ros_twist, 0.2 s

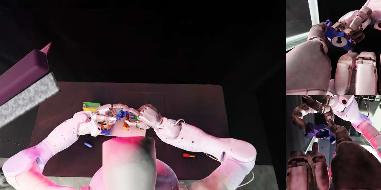R 376 35 294, 27 92 -27, -63 -4 -78, 49, tips -56 -60 201, -53 -119 202, -28 -74 101, -8 -76 93, 11 -84 84. L 374 63 284, -45 -79 41, 63 -61 -48, 72, tips -58 55 198, -58 143 197, -28 79 96, -7 80 91, 12 87 82. Camera 74 -35 1201, 41 -1 -91, -3 -100 0

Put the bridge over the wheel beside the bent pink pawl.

right_twist: {linear: {x: -0.027, y: -0.091, z: 0.024}, angular: {x: 0.00, y: 0.00, z: 0.00}}
right_gripper: {position: 0.052}
right_thumb: {thumb_x: 0.000, thumb_y: 0.000, thumb_z: 0.000}
right_index: {index_x: 0.000, index_y: 0.000, index_z: 0.000}
right_middle: {middle_x: 0.000, middle_y: 0.000, middle_z: 0.000}
right_ring: {ring_x: 0.000, ring_y: 0.000, ring_z: 0.000}
right_little: {little_x: 0.000, little_y: 0.000, little_z: 0.000}
left_twist: {linear: {x: 0.000, y: 0.000, z: 0.000}, angular: {x: 0.00, y: 0.00, z: 0.00}}
left_gripper: {position: 0.030}
left_thumb: {thumb_x: 0.000, thumb_y: 0.000, thumb_z: 0.000}
left_index: {index_x: 0.000, index_y: 0.000, index_z: 0.000}
left_middle: {middle_x: 0.000, middle_y: 0.000, middle_z: 0.000}
left_ring: {ring_x: 0.000, ring_y: 0.000, ring_z: 0.000}
left_little: {little_x: 0.000, little_y: 0.000, little_z: 0.000}
